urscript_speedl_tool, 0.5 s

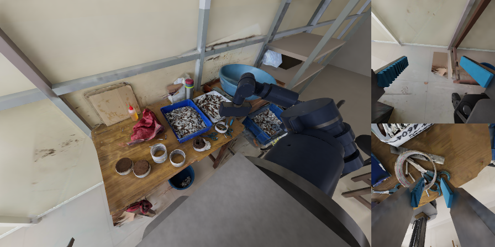R 285 588 511, 0 100 -1, 100 0 1, 28. L -543 764 -78, -44 69 57, 78 -1 62, 92. Base. Head -38 50. Camera 656, 1 76 65, 100 -1 0

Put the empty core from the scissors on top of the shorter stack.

speedl(in_tool([0.008, 0.007, 0.006, 0.01, 0.01, 0.01]), a=5) # right
rq_move(177) # right
speedl(in_tool([0.000, 0.000, 0.000, 0.00, 0.00, 0.00]), a=5) # left
rq_move(1) # left
set_base([0.000, 0.000, -0.003])
set_head([0.00, 0.00])
